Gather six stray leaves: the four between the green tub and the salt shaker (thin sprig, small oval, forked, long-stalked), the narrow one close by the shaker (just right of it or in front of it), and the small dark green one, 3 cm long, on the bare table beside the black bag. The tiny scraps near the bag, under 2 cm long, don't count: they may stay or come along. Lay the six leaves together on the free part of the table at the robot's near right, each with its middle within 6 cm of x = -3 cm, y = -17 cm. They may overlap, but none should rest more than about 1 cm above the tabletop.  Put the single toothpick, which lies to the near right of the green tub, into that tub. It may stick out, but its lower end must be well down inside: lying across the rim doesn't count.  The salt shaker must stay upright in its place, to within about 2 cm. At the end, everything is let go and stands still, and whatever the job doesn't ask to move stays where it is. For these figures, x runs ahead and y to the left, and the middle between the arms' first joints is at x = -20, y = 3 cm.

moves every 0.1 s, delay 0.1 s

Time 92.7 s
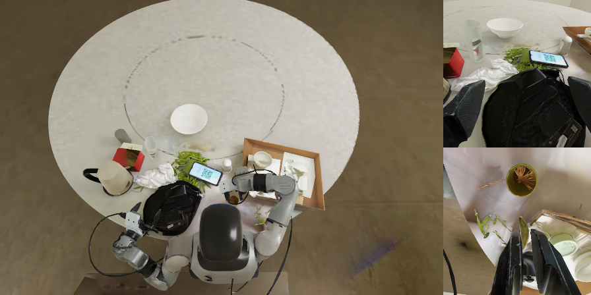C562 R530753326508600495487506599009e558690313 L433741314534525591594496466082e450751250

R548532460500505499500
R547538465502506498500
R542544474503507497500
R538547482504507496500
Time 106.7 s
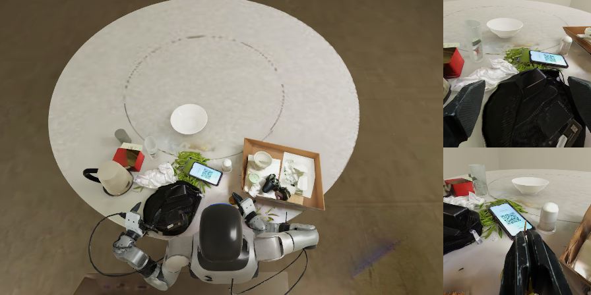C562 R515757332443510581582500558001e580730285 L433741314534525591594496466082e450751250

R499500498
R499500498
R499500498
R499500498
R499500498
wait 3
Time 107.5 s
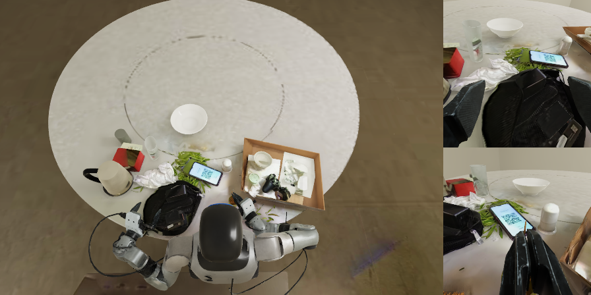C562 R515757332442509581581500558001e580730285 L433741314534525591594496466082e450751250

hold
R500505499
R500509500
R500515500
R500519500
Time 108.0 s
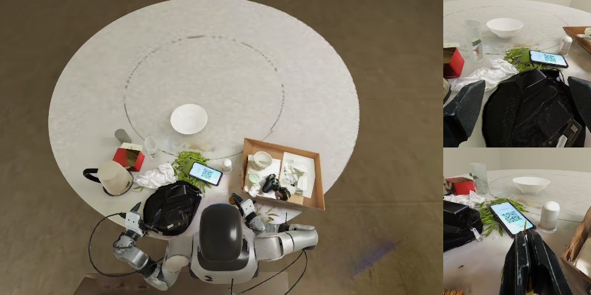C562 R515759331442509581581500558001e579732284 L433741314534525591594496466082e450751250

R500519500
R500516500
R501511499
R500508499
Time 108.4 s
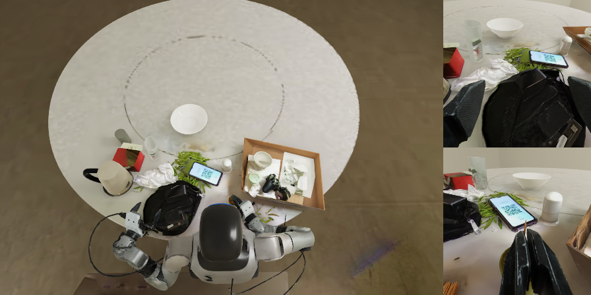C562 R515765331442509581581499558001e577735283 L433741314534525591594496466082e450751250

R500504499
hold
R499501499500500500518
R499501500500500500518
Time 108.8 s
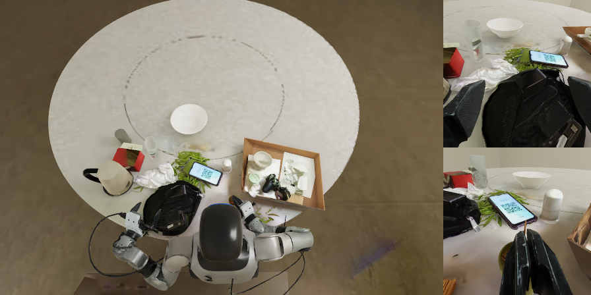C562 R515766331442509581581499558007e576736283 L433741314534525591594496466082e450751250

R499501500500500500511
hold
hold
hold
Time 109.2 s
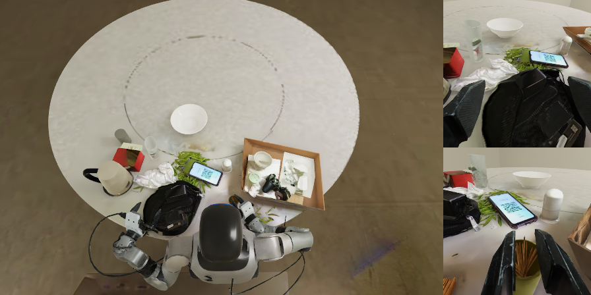C562 R515766331442509581581499558018e576736283 L433741314534525591594496466082e450751250

hold
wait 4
R503492497
R505483494
R512470488499501500532
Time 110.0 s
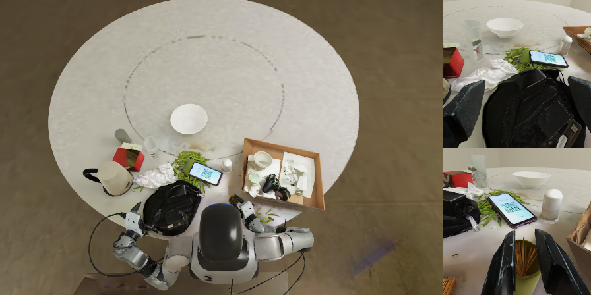C562 R516765331442509581581499558018e577734283 L433741314534525591594496466082e450751250

R517463484498501500532
R531461482496504499519
R541463482494506499500
R548471486492507499500
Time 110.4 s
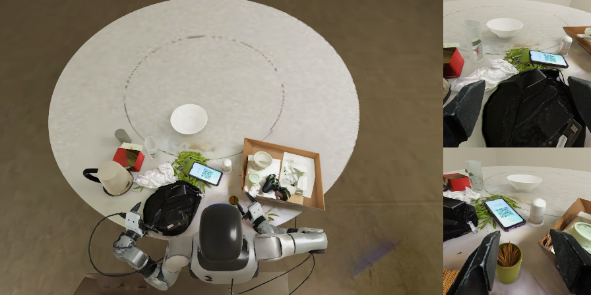C562 R528752325447515583584495555050e584718279 L433741314534525591594496466082e450751250

R549479491492508500500
R545489495492508500500
R541495497493508500500
R534500499494507499500
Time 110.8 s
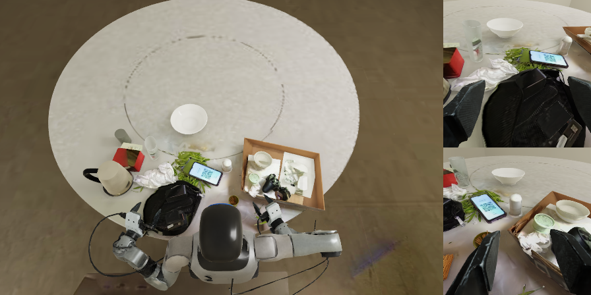C562 R544746323454523586588498548050e586701275 L433741314534525591594496466082e450751250

R528502500495506499500
R518503500497504499500
R511503500498503499500
R506503499
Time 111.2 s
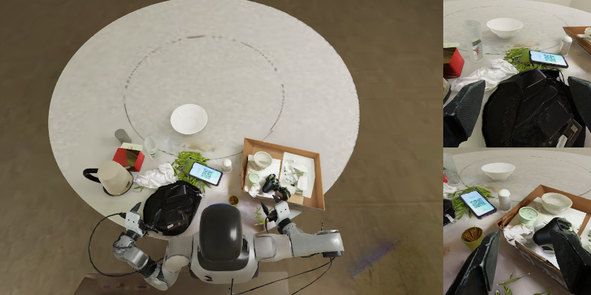C562 R549746323457526586589500545050e585697275 L433741314534525591594496466082e450751250

R505503499
R505503499
R505503499
R505503499
R505503500
R505503500
R505502500
R505502500
R505502500
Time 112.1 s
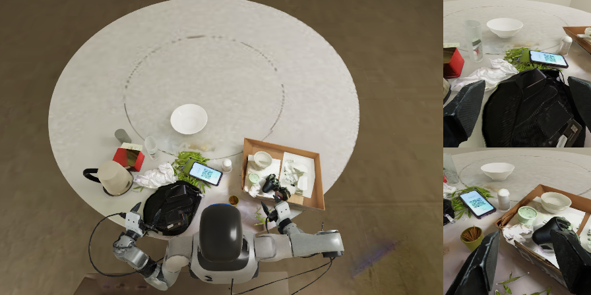C562 R550746323457526586590500544050e585697275 L433741314534525591594496466082e450751250

R505502499
R504502499
R503502500
R503502500
R503502500
R503502500
R503502500
R503502500
R503502500
R503502499
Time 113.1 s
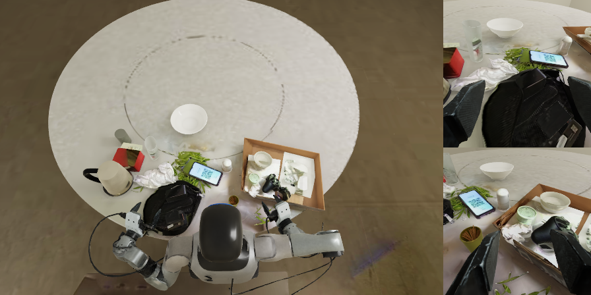C562 R550746323458526587590500544050e585697275 L433741314534525591594496466082e450751250

R502502499
hold
hold
hold
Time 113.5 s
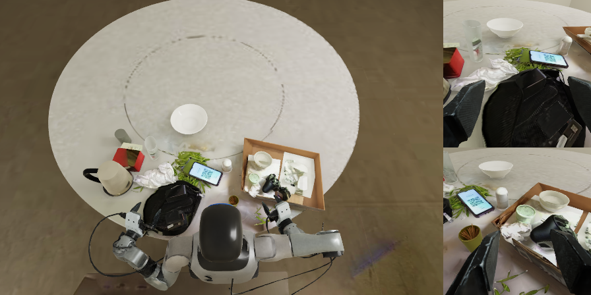C562 R551747323458527587590500544050e585697275 L433741314534525591594496466082e450751250

hold
hold
hold
hold
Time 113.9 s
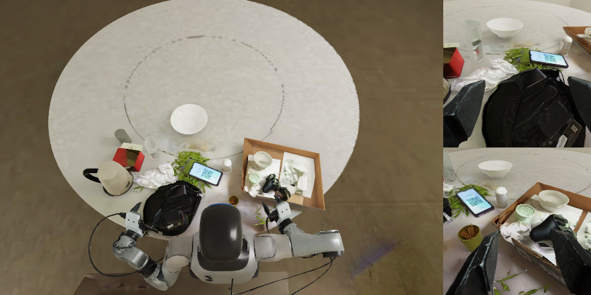C562 R551747323458527587590500543050e585697274 L433741314534525591594496466082e450751250

hold
hold
hold
hold
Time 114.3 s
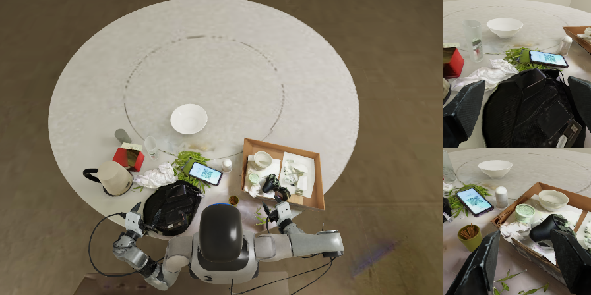C562 R551747323459527587590500543050e585697274 L433741314534525591594496466082e450751250

hold
hold
hold
hold
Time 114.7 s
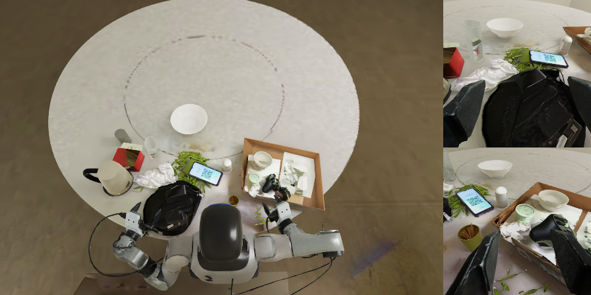C562 R551747323459527587590500543050e585697274 L433741314534525591594496466082e450751250

done
